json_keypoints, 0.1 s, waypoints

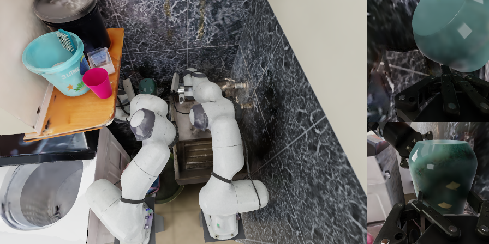R 735 93 263, 18 97 -17, 98 -19 -3, 81. L 749 204 273, 64 -50 -58, -74 -20 -64, 1. Camera -83 -37 1313, 47 -3 -88, -9 -100 -1
{"right": {"points": [712.7, -22.7, 283.2, 685.2, 103.1, 264.1, 784.1, 83.9, 261.3]}, "left": {"points": [672.4, 264.2, 342.1, 741.7, 201.6, 266.1, 756.9, 205.8, 279.3]}}

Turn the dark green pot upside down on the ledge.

{"right": {"points": [725.1, 2.7, 289.6, 698.3, 128.9, 273.7, 796.4, 109.6, 270.0]}, "left": {"points": [687.8, 250.3, 337.8, 750.4, 184.5, 258.7, 766.0, 187.9, 270.8]}}
